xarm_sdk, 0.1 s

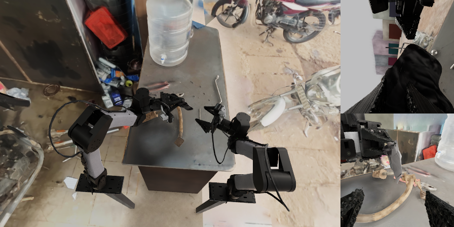R 312 -151 172, 50 86 -8, 86 -50 -1, 83. L 356 -40 207, 27 -96 -3, -8 1 -100, 22. Camera -162 -9 922, 53 1 -85, 6 -100 2
right.set_servo_cartesian([311.7, -150.6, 172.3, -171.4, -85.4, 51.2])
right.set_gripper_position(754)
left.set_servo_cartesian([355.7, -40.5, 206.6, -91.8, -4.2, -164.1])
left.set_gripper_position(201)

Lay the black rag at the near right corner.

right.set_servo_cartesian([311.9, -150.6, 172.7, -171.9, -85.4, 51.5])
right.set_gripper_position(764)
left.set_servo_cartesian([353.1, -40.9, 211.2, -91.2, -4.3, -164.7])
left.set_gripper_position(0)
